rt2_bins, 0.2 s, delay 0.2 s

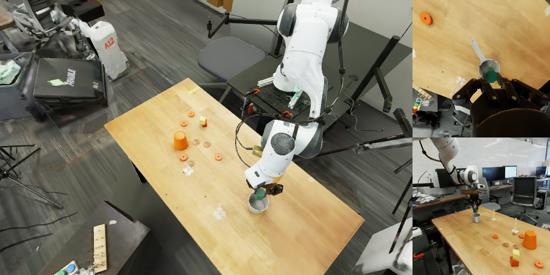R 602 374 129, 1 1 -100, -52 85 0, 37. Camera 1015 536 1042, -37 -45 -81, -78 62 0

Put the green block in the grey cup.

0 128 128 123 128 128 128 255
